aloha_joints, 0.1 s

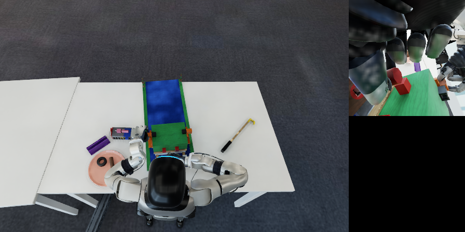R joints -43 -68 82 -33 -105 2 -16, 217 -16 101, 76 25 -60, 35 -94 5, 17, tips -10 -83 123, -12 -112 123, -1 -83 78, 13 -85 73, 29 -88 66. L joints -22 37 -37 -36 79 71 -69, 305 110 140, 27 -52 -81, 95 27 14, 17, tips 22 76 132, 19 106 130, 19 80 82, 32 83 74, 44 86 63. Camera -161 -29 1119, 51 1 -86, 5 -100 2
[-0.376, 0.647, -0.647, -0.631, 1.374, 1.241, -1.201, 0.20, 0.022, 0.076, 0.132, 0.019, 0.106, 0.130, 0.019, 0.080, 0.082, 0.032, 0.083, 0.074, 0.044, 0.086, 0.063, -0.756, -1.193, 1.425, -0.581, -1.832, 0.038, -0.272, 0.20, -0.010, -0.083, 0.123, -0.012, -0.112, 0.123, -0.001, -0.083, 0.078, 0.013, -0.085, 0.073, 0.029, -0.088, 0.066]

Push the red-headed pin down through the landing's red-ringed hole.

[-0.376, 0.647, -0.647, -0.631, 1.374, 1.241, -1.201, 0.00, 0.022, 0.075, 0.132, 0.019, 0.105, 0.130, 0.019, 0.080, 0.082, 0.032, 0.083, 0.074, 0.044, 0.086, 0.063, -0.730, -1.180, 1.426, -0.544, -1.866, 0.083, -0.320, 0.00, -0.010, -0.083, 0.123, -0.012, -0.112, 0.122, -0.001, -0.083, 0.078, 0.013, -0.085, 0.073, 0.029, -0.088, 0.066]
